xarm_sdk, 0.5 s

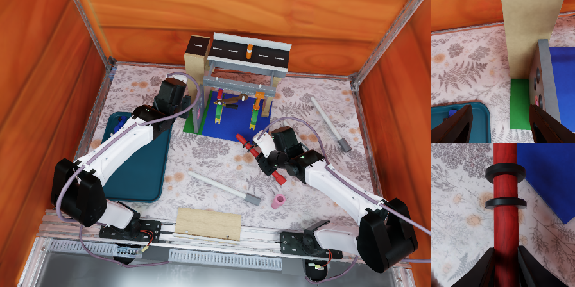R 270 -121 96, 41 39 -82, 72 -70 2, 20. L 408 179 220, 80 -1 -61, -8 -99 -9, 50. Camera -135 19 940, 47 2 -88, 8 -100 2
right.set_servo_cartesian([269.6, -120.7, 96.1, 178.7, -34.5, 46.5])
right.set_gripper_position(184)
left.set_servo_cartesian([407.8, 178.6, 220.5, -171.2, -52.2, -11.7])
left.set_gripper_position(464)

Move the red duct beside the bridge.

right.set_servo_cartesian([296.4, -61.1, 58.2, 180.2, -31.8, 74.6])
right.set_gripper_position(0)
left.set_gripper_position(474)
